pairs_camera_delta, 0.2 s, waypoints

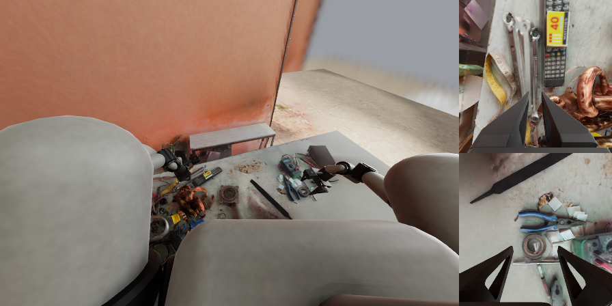R 402 174 712, -44 68 59, -17 -71 69, 79. L -231 138 764, 18 57 80, 61 57 -54, 21. Base. Camera 692, 1 -70 -72

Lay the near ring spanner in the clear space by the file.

R: rotation rx=-0.1 ry=-0.1 rz=+0.0 grip=+1 | L: position x=-6 y=+0 z=+6 rotation rx=+0.1 ry=+0.2 rz=+0.5 grip=+1
